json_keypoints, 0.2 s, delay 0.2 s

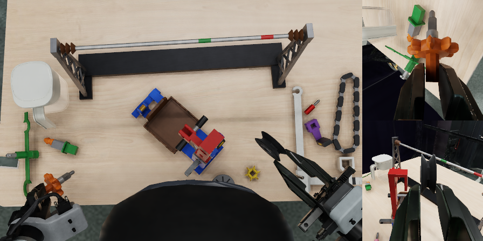R 159 -123 263, 69 72 -8, 73 -68 7, 14. L 112 270 71, 65 7 -75, -74 -17 -65, 13. Camera 109 20 821, 18 0 -98, 2 -100 0
{"right": {"points": [76.4, -209.1, 273.2, 146.5, -111.0, 262.0, 171.1, -134.1, 264.4]}, "left": {"points": [33.7, 262.3, 161.7, 100.0, 267.6, 60.5, 124.3, 273.3, 82.0]}}

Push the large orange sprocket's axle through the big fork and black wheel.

{"right": {"points": [64.4, -183.7, 241.8, 134.9, -90.0, 214.0, 149.8, -103.4, 214.0]}, "left": {"points": [38.2, 239.8, 178.9, 99.5, 255.5, 76.4, 114.4, 261.5, 88.2]}}
